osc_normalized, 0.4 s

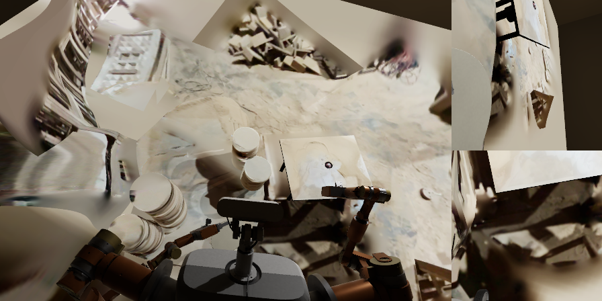R 438 -453 341, 32 1 -95, -1 -100 -2, 84. L 278 68 189, 51 -80 -30, -12 -41 90, 84. Camera -34 55 1495, 50 2 -87, 9 -100 2

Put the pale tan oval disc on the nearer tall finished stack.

[0.000, 0.000, 0.000, 0.000, 0.000, 0.000, -1.00, -0.444, 0.213, -0.291, -0.138, 0.290, 0.267, -0.99]
